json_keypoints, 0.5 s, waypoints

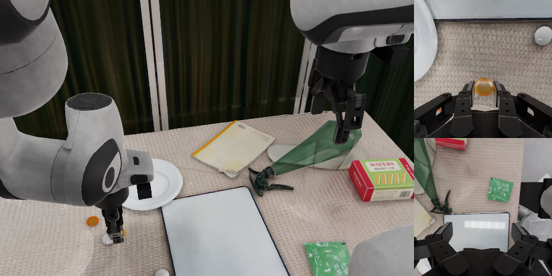R 321 -246 310, -2 -1 -100, -100 -1 2, 85. L 370 153 58, 2 1 -100, -100 -4 -2, 27. Camera -184 72 726, 77 -15 -62, -20 -98 0
{"right": {"points": [323.6, -245.3, 430.0, 373.9, -245.4, 309.0, 268.9, -246.8, 311.0]}, "left": {"points": [366.9, 152.3, 177.5, 346.5, 152.5, 57.0, 393.1, 154.3, 58.1]}}

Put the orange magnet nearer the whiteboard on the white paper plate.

{"left": {"points": [498.0, 124.6, 181.6, 487.7, 124.2, 61.6, 507.7, 124.9, 61.6]}}
